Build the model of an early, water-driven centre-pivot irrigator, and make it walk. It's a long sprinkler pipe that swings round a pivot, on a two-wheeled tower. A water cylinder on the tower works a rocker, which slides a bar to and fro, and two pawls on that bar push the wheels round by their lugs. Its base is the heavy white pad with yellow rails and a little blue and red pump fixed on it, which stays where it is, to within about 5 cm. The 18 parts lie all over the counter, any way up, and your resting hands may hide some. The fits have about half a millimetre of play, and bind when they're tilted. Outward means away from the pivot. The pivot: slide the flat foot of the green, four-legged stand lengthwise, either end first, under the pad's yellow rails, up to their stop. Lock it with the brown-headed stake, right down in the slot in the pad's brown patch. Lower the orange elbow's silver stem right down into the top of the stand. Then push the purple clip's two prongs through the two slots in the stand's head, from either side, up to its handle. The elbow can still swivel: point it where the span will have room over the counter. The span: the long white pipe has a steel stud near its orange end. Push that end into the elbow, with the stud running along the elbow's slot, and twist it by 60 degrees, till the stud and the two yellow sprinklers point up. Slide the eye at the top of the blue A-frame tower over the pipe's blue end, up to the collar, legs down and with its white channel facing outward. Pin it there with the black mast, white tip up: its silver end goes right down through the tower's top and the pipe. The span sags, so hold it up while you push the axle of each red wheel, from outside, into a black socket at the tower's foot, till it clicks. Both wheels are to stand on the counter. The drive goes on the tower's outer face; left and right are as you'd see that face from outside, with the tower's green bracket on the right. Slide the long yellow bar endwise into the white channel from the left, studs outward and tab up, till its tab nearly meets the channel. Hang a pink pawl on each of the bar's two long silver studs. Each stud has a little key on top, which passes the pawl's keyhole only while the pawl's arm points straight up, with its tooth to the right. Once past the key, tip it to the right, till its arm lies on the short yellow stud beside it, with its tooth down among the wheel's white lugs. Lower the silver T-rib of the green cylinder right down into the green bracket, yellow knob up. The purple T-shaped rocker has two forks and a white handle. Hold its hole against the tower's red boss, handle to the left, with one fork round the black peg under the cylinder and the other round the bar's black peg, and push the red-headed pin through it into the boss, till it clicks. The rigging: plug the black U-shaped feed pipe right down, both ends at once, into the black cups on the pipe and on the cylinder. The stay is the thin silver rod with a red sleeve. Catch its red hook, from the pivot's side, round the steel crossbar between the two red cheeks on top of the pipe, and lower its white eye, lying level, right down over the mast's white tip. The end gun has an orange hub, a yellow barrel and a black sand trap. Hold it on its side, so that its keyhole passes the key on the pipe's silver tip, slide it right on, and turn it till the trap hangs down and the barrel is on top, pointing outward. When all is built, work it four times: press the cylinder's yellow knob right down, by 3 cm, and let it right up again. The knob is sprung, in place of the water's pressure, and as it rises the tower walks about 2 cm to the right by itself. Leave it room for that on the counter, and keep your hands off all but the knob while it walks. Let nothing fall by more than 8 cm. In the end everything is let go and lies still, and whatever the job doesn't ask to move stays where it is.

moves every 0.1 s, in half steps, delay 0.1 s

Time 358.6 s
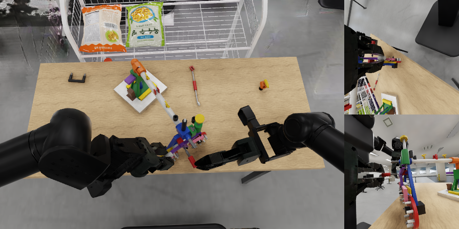C568 R517679285404499471501600495013e608627257 L499684293546586523447507584013e399619254

R500500504504494500490
R500500506
hold
R498500502
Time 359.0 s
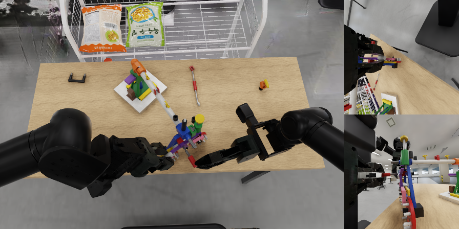C568 R517679285405499468500600497013e607627258 L499684293546586523447507584013e399619254

hold
R498500504
R498500504
hold
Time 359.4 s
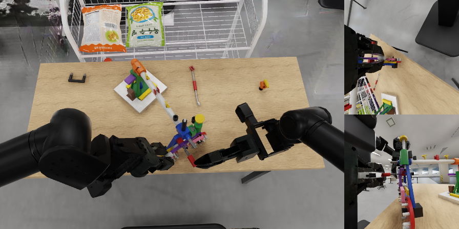C568 R517679285405499468500600497013e607627258 L499684293546586523447507584013e399619254

R500500502
R498500504
hold
R500500502
